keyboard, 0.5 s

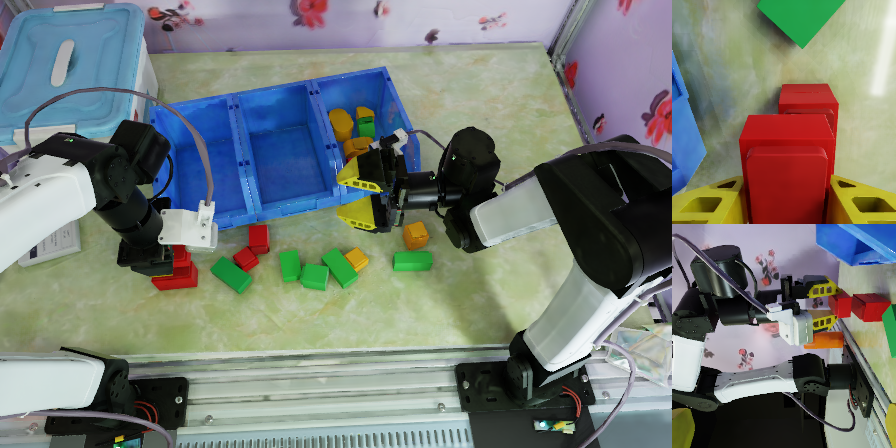R 11 546 359, -100 0 -8, 0 100 -1, 83. L -269 629 303, 3 100 4, 9 4 -99, 31. Camera 707, 0 87 50, 100 0 0

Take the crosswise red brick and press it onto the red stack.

R> x1 L> f2 x31
